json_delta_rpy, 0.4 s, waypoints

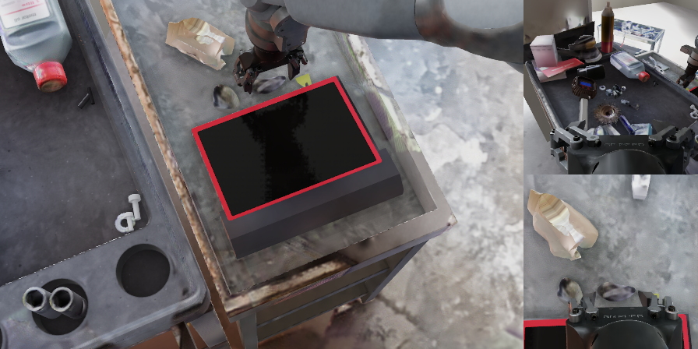R 573 -79 -177, 4 1 -100, 18 -98 0, 66. L 291 455 174, 73 -33 -59, -38 -92 5, 102. Camera 79 25 865, 31 -6 -95, -18 -98 0

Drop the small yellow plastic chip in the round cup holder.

{"right": {"position": {"x": 3.4, "y": -0.9, "z": 2.3}, "rotation": {"roll": -0.3, "pitch": -0.3, "yaw": -0.1}, "grip": 0.66}}
